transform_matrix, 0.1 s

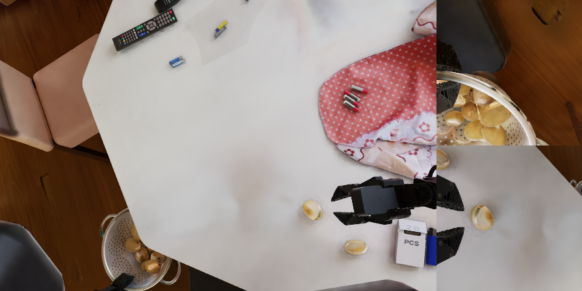R 153 -280 59, -1 63 -78, 100 2 1, 25. L 2 324 -78, 38 -23 -90, 85 -29 43, 12. Camera 130 -228 915, 23 24 -94, -9 -96 -26
right matrix: -0.021 1.000 -0.006 0.153 0.779 0.020 0.627 -0.280 0.627 0.008 -0.779 0.059; gripper: 0.025
left matrix: 0.361 0.853 0.377 0.002 0.928 -0.289 -0.234 0.324 -0.090 0.435 -0.896 -0.078; gripper: 0.012

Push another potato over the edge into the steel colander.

right matrix: -0.022 1.000 -0.012 0.152 0.776 0.025 0.630 -0.268 0.630 0.005 -0.776 0.032
left matrix: 0.361 0.853 0.378 0.002 0.928 -0.289 -0.234 0.324 -0.090 0.435 -0.896 -0.078; gripper: 0.000
